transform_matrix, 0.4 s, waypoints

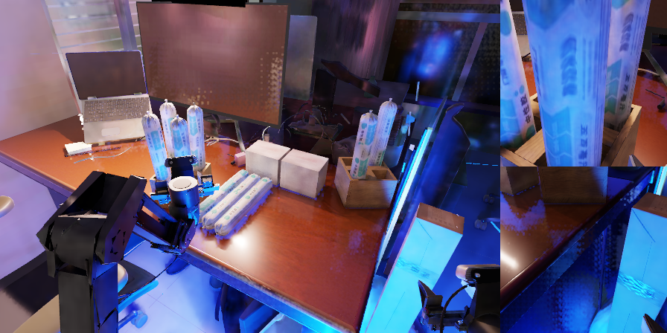R 240 -295 85, 97 4 -25, 4 -100 -1, 88. L 528 274 150, 97 24 -4, 24 -97 0, 72. Camera -127 79 588, 85 2 -53, 2 -100 -1
right matrix: 0.245 0.043 0.968 0.240 0.002 -0.999 0.044 -0.295 0.969 -0.008 -0.245 0.085; gripper: 0.088
left matrix: 0.035 0.241 0.970 0.528 0.007 -0.971 0.241 0.274 0.999 -0.002 -0.036 0.150; gripper: 0.072

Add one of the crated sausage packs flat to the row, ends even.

left matrix: 0.030 0.243 0.970 0.572 0.008 -0.970 0.243 0.286 1.000 0.000 -0.031 0.153
